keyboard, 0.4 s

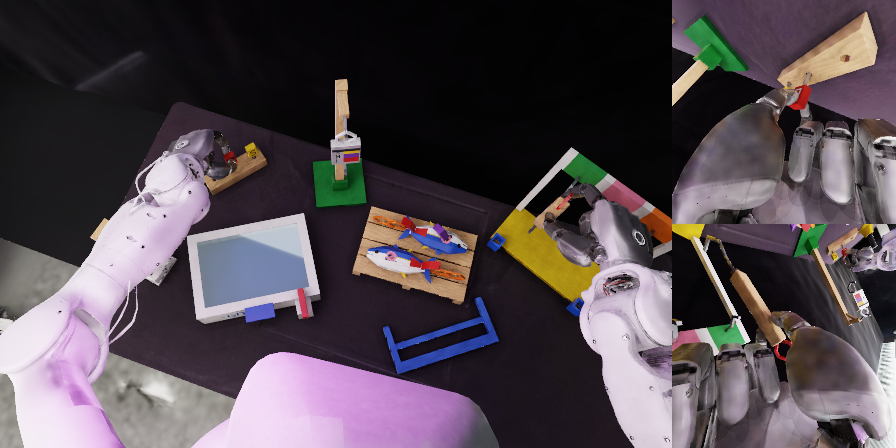R 351 751 291, -36 75 56, -71 17 -69, 17, tips -47 -81 193, -46 -107 194, -27 -77 97, -7 -80 91, 11 -88 81. L -225 958 491, 35 91 23, -54 0 84, 11, tips -44 85 189, -44 104 190, -27 77 97, -6 80 92, 12 87 83. Camera 1032, 0 94 34, 100 0 0

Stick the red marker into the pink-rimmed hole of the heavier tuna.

R> x17 L> a1 r24 x11
